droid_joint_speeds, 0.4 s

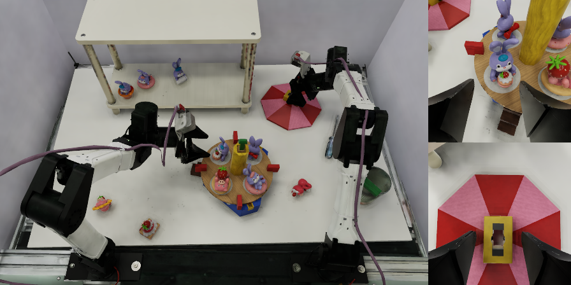R joints -5 140 123 -44 -43 -51, 566 -265 67, 42 65 -63, 84 -55 0, 58. L joints -22 92 47 22 58 21, 314 34 140, 14 -97 -21, -99 -14 -1, 59. Camera -178 -6 942, 53 1 -85, 1 -100 -1

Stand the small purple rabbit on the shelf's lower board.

[0.00, 0.01, 0.03, -0.03, 0.00, 0.00, 0.28, 0.00, 0.01, 0.01, 0.01, -0.01, 0.00, 0.28]
